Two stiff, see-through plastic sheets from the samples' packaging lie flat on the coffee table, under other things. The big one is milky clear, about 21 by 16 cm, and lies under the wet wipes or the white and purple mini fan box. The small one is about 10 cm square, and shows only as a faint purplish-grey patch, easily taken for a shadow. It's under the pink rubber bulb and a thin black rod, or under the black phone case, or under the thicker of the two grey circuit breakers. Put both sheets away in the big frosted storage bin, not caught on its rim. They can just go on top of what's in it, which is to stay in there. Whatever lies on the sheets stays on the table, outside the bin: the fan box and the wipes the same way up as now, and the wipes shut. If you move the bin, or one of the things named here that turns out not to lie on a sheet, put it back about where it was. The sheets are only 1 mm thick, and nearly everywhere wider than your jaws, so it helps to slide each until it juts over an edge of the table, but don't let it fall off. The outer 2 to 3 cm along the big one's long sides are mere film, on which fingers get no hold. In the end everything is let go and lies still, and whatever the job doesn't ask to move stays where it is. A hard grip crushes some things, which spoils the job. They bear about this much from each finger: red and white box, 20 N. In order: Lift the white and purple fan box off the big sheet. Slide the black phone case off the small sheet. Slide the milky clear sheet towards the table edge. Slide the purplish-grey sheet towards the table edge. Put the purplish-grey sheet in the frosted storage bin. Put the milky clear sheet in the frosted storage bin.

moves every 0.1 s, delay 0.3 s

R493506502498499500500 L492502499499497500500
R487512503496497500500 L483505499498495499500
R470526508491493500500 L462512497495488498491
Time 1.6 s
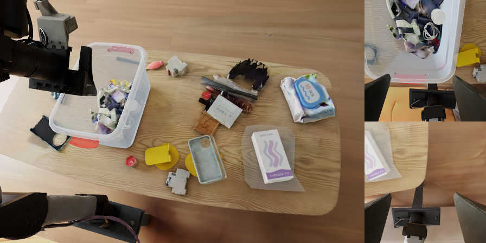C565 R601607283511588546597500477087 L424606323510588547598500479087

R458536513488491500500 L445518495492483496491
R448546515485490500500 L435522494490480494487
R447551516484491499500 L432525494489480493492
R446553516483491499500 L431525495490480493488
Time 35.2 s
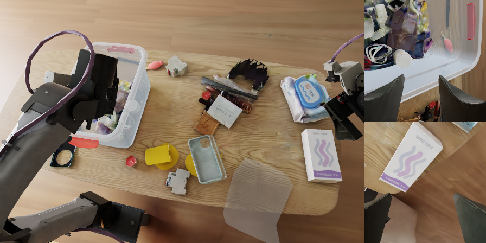C565 R592642306487598517584501555087 L438623331463558573542440569047

L540497480496557548500
L545498477498559548500
L548500474501560548500
L551503469506558547500
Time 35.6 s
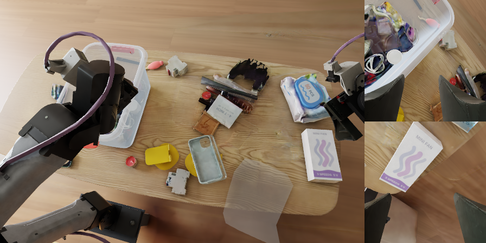C565 R592642306487598517584501555087 L450618327487547587589467532047

L552505466510556545500
L552510458517552544500
L551513453523549541500
L548517447529545539500
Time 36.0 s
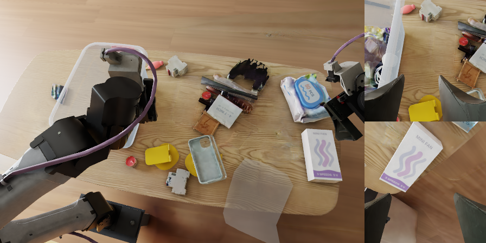C565 R592642306487598517584501555087 L467620319519547586596511472047

L544517447534541538500
L541519446536538536500
L540520447537536536500
L536526446535531533500
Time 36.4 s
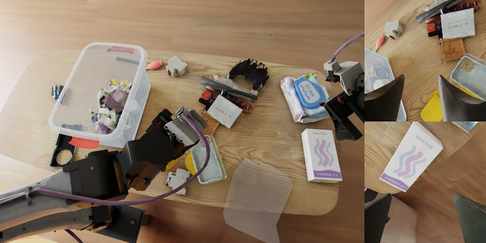C565 R592642306487598517584501555087 L489627301551539577557552436047

L534527444533527529500
L528529442530521522500
L524529441527516517500
L519531441524511513500
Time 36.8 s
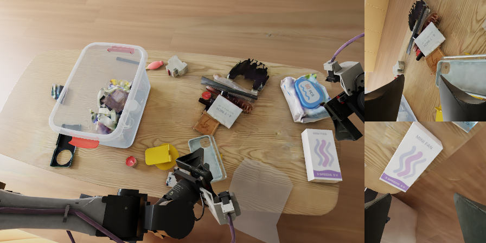C565 R592642306487598517584501555087 L505636280570533564511583446047

L517531441522507509500
L516530441520506506500
L518525440519505504500
L520523449515504501500
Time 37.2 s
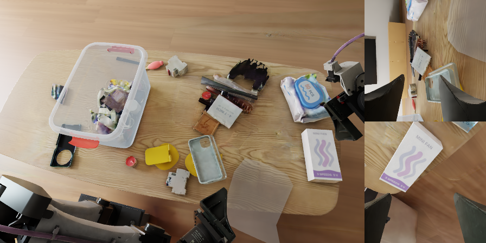C565 R592642306487598517584501555087 L514648260577530557490593465047

L519525459511502499500
L514533477508500499500
L512539487505499498500
L509533493503499499500
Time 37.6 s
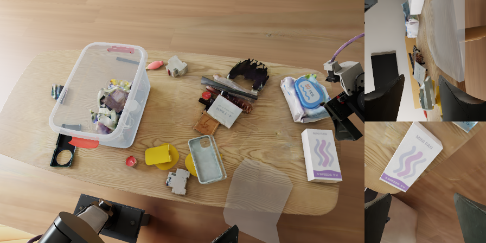C565 R592642306487598517584501555087 L520662241580525554480597484047

L508524494
L507508494
L507498494499499496500
L506494494499499496500
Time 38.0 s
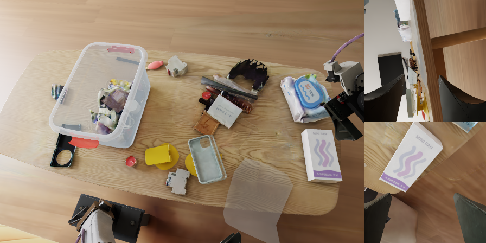C565 R592642306487598517584501555087 L522677238580523555478597490047

L506494494499499496500
L505494495499499496500
L504495495499500496500
L503496497
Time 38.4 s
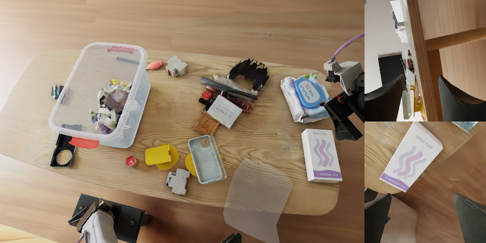C565 R592642306487598517584501555087 L523679237580523556478597490047

L502498498
L501499498
L500499498
hold
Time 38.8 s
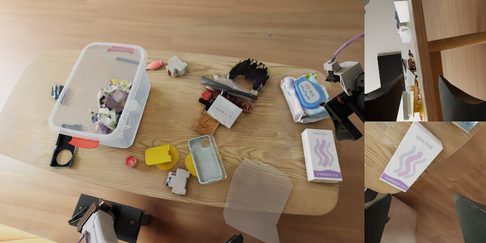C565 R592642306487598517584501555087 L524678237580521556481598490047

hold
L502500504
L504500510
L507501519501500500500
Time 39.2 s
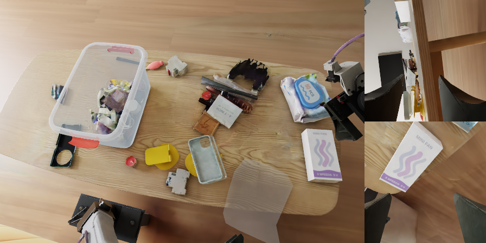C565 R592642306487598517584501555087 L524678237580521556482598490047

L509504528503500501500
L510506534504501503500
L509508535506502505500
L508507528505503505500
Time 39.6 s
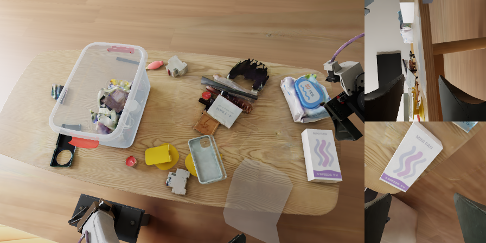C565 R592642306487598517584501555087 L527675240581517556489598487047

L507507522505504505500
L503507513503504505500
L501507507502504505500
L499507504501503504460
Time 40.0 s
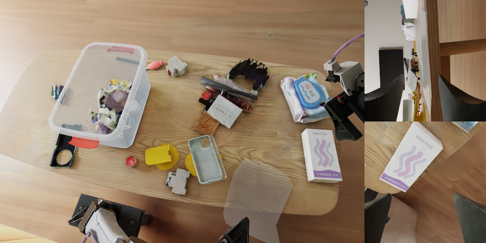C565 R592642306487598517584501555087 L529676248580514559490599489047

L498506504501503504460
L498506505501502503471
L498506505501502503494
L499505504500501503500
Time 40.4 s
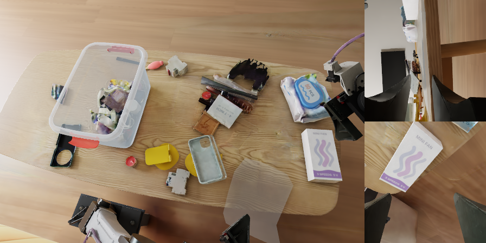C565 R592642306487598517584501555087 L530676250580514558489599491006

L498506503500501503500
L498506503
L498505503
L499504502
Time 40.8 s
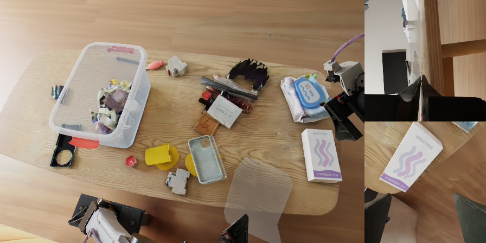C565 R592642306487598517584501555087 L530676250581514557488599492001

L498495502
L497486501
L495466500
L494450499
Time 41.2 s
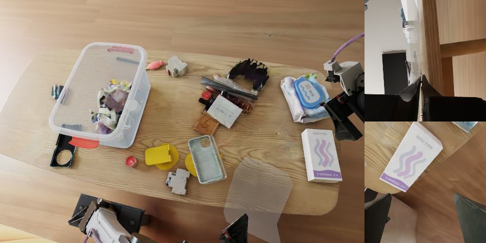C565 R592642306487598517584501555087 L530676250581515556486599493002

L492432501497499494499
L492420502496499491500
L488409506495499489500
L484405511495498489500
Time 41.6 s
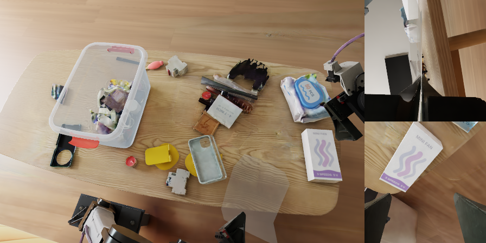C565 R592642306487598517584501555087 L527668252580522556476597496001

L474409519494496489500
L468414526493495488500
L459423533490494488500
L454431537489493488500
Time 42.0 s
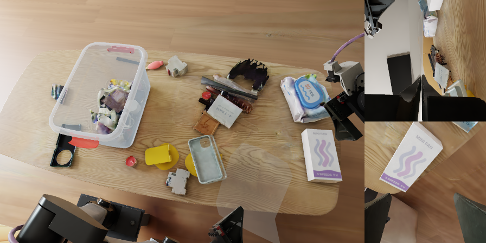C565 R592642306487598517584501555087 L522643256580522556477597494001

L451436539488492486500
L452438540487492485500
L450441542487492485500
L449441543486492483500
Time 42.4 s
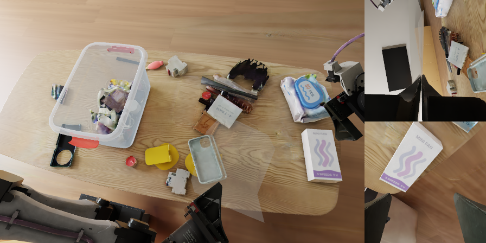C565 R592642306487598517584501555087 L508626267576525560479597488001

L447447543487493482500
L446454544487494482500
L447463542489495484500
L450467539490498485500
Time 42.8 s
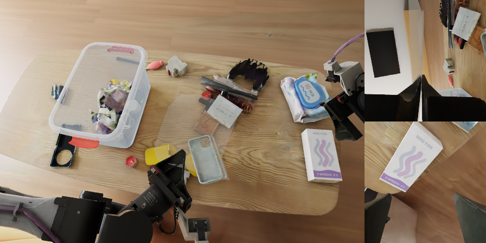C565 R592642306487598517584501555087 L489615285569530566484595474001

L458471534492502486500
L465472529494506488500
L469469527496509489500
L470467530498511490500
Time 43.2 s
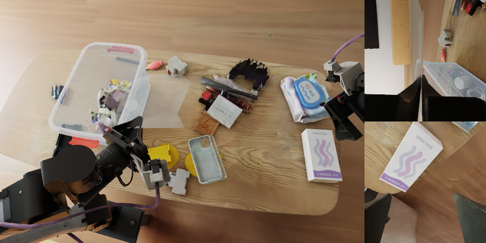C565 R592642306487598517584501555087 L461610308555535576503590456001

L469469535499511491500
L468470539500511492500
L468467540502510494500
L466465541504508496500
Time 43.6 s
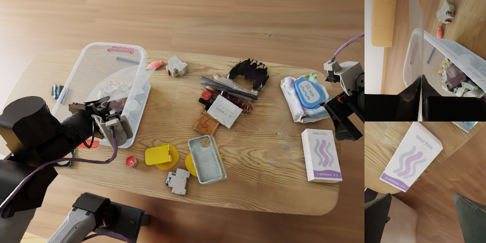C565 R592642306487598517584501555087 L440610322550542576518581444001

L475465532507507499500
L483468524508506501500
L496467512511506503500
L501469507511505504500
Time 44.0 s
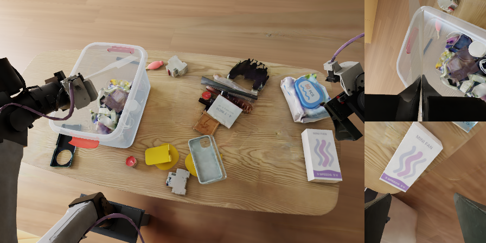C565 R592642306487598517584501555087 L426611336554546570525571434001

L504473503510504505500
L503475503510503505500
L503476502509502504500
L503477502509502504500
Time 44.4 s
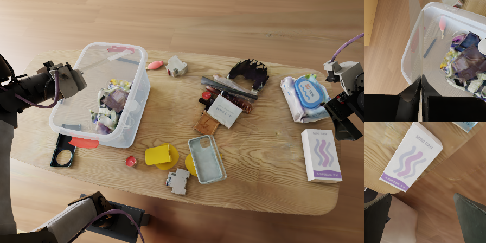C565 R592642306487598517584501555087 L423608340557545569525571434001

L503479502508502504500
L503484501506501503500
L502490500504501502500
L502495499
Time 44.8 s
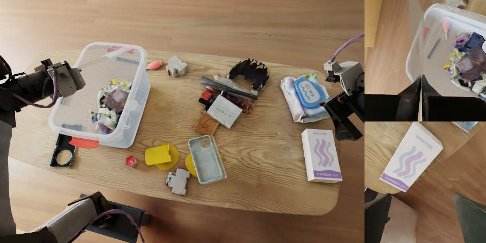C565 R592642306487598517584501555087 L423606340557543570523573436001

hold
hold
hold
hold
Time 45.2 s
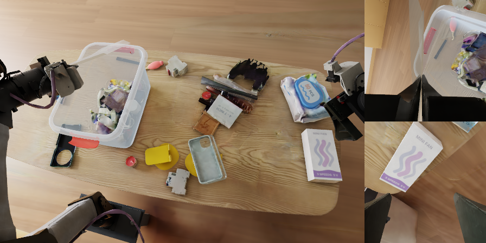C565 R592642306487598517584501555087 L423603340556541572521577439001

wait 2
L499510501
L499519501
L499545501
L498570500495500498500
